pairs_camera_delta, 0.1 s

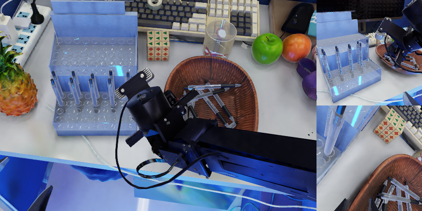R 0 -3 742, -10 -35 93, 79 -60 -14, 21. L -216 115 560, 52 -69 50, 85 46 -25, 88. Camera 724, 4 -55 -83

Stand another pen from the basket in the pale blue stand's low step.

R: position x=+19 y=-10 z=+11 rotation rx=-3.5 ry=+3.0 rz=-8.4 grip=+1 | L: position x=+0 y=+0 z=+0
